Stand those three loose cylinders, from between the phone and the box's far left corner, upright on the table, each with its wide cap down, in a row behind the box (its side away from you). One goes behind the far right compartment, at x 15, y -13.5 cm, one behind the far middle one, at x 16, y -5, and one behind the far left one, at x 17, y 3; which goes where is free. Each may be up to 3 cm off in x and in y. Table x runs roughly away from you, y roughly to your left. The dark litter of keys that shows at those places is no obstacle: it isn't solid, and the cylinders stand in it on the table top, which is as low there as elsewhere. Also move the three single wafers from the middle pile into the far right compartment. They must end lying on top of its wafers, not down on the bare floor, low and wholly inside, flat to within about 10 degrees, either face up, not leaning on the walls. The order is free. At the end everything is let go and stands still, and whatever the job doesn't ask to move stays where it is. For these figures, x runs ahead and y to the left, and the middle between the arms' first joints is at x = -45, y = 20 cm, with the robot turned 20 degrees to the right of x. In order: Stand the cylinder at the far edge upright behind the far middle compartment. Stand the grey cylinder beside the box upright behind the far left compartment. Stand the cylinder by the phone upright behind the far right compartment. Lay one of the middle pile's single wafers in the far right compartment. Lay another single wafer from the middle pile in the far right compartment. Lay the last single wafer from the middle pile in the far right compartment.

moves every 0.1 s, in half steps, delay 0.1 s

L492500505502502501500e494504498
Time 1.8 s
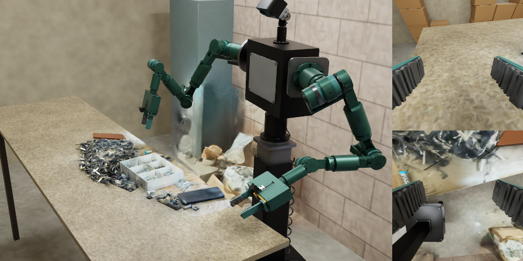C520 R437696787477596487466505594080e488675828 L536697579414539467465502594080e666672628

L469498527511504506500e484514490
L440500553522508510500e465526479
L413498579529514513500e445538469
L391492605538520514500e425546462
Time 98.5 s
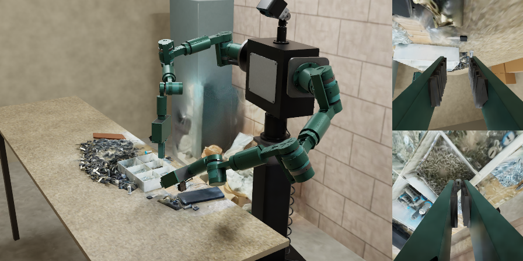C520 R462702701497600493517508598005e467609773 L472698631442558557430499429026e571630549

R447498493497468508500e499508502
R447498493497468508500e499508504
R446500497497468508500e499506504
R446500501497468508500e498506506
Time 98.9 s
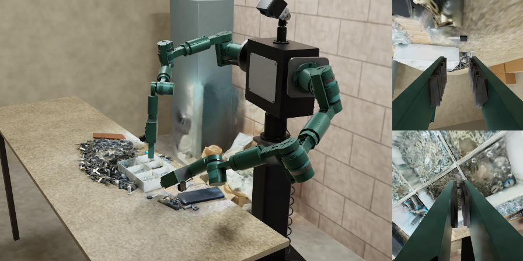C520 R451701699494599489492510599005e466610774 L472698631442558557430499429026e571630549

R445500503499470508500e498506506
R449502507499470508500e499506504
R452502508499472508500e499506504
R456502509502474507500e499506502
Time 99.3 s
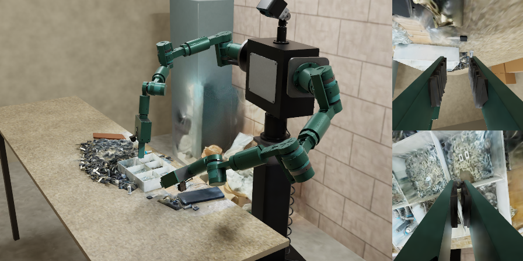C520 R438701700490599486465510593005e466612775 L472698631442558557430499429026e571630549

R460502509502476507500e500506500
R465502508502478507500e499506502
R469502510502482505500e499504502
R476502508501486503500e499504502
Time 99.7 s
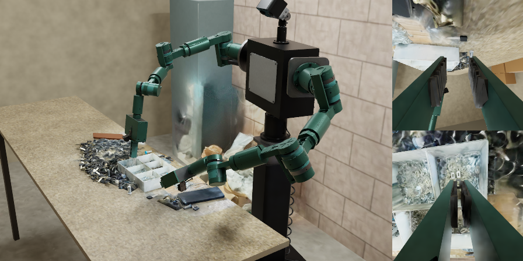C520 R431701702488598486451507587005e466612776 L472698631442558557430499429026e571630549

R483502506501490503500e499502502
R490500503e499500502
R497500501e499500502
hold
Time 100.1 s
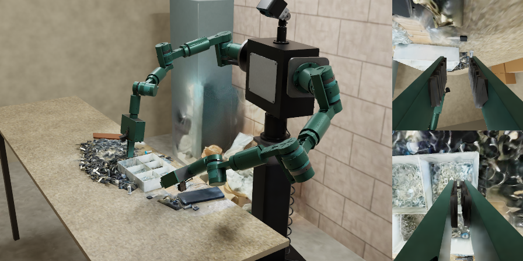C520 R428702703487598486446505584005e466613775 L472698631442558557430499429026e571630549

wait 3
R500512500500498500500
R501524498
R501530496500498500500
R501524496
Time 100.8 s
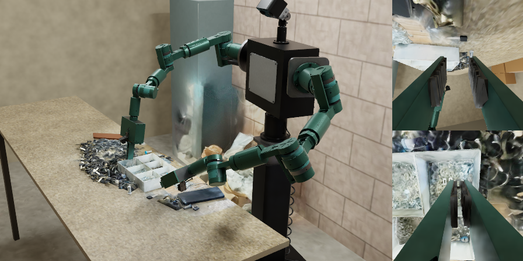C520 R428705703487598486446505584005e466615775 L472698631442558557430499429026e571630549

R503524499
R503526499
R501524498
R500520500
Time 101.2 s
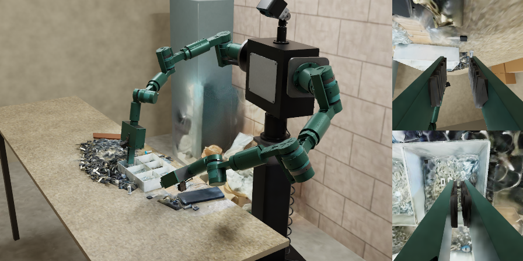C520 R428711703487598486445505584005e468618773 L472698631442558557430499429026e571630549

R500518500
R500514500
R503508499
R502504501500498500508
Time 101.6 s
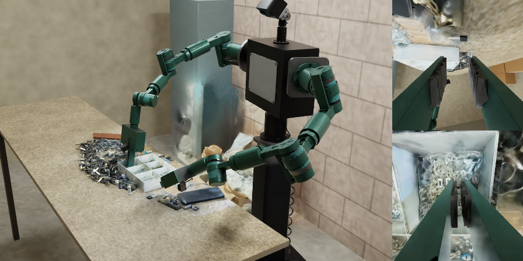C520 R428713703487598486445505584005e469619772 L472698631442558557430499429026e571630549

R500502500500498500508
hold
hold
hold
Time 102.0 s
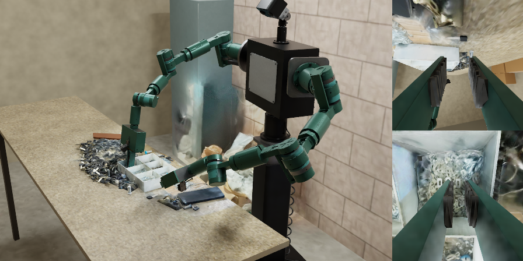C520 R428714703487598486445505583013e469620772 L472698631442558557430499429026e571630549

hold
R502488501
R503476503
R501474503
R500474504
